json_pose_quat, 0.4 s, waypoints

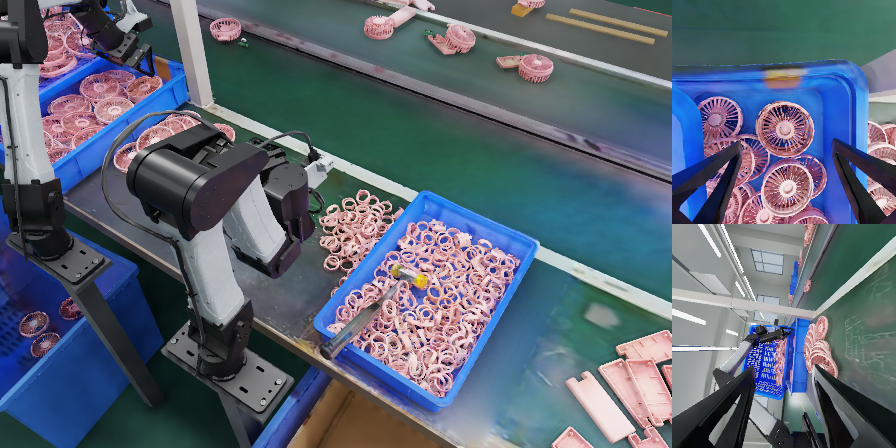R 293 -66 168, 55 84 1, 13 -8 -99, 62. L 436 441 106, 39 0 -92, 4 -100 2, 97. Camera -215 -559 775, 55 36 -75, 55 -84 0
{"right": {"position": [0.293, -0.066, 0.168], "rotation": [0.663, -0.688, 0.151, -0.253], "gripper": 0.062}, "left": {"position": [0.436, 0.441, 0.106], "rotation": [0.005, 0.980, 0.023, 0.197], "gripper": 0.097}}

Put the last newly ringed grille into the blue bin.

{"right": {"position": [0.293, -0.066, 0.169]}, "left": {"position": [0.408, 0.432, 0.143], "rotation": [0.001, 0.979, 0.022, 0.203], "gripper": 0.098}}
